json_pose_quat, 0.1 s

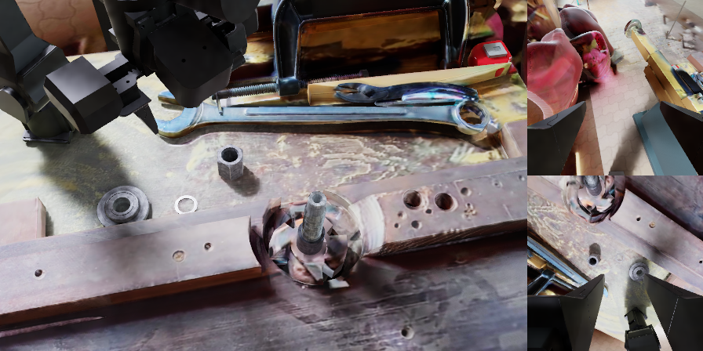R 217 -347 204, 7 -7 -100, -69 -72 0, 45. L 355 227 270, 76 0 -65, 0 -100 0, 86. Camera 327 -672 614, -3 53 -85, 100 8 1
{"right": {"position": [0.217, -0.347, 0.204], "rotation": [0.018, 0.927, -0.371, 0.046], "gripper": 0.045}, "left": {"position": [0.355, 0.227, 0.270], "rotation": [0.001, -0.908, 0.001, -0.420], "gripper": 0.086}}

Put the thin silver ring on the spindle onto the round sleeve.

{"right": {"gripper": 0.046}, "left": {"position": [0.355, 0.227, 0.271]}}
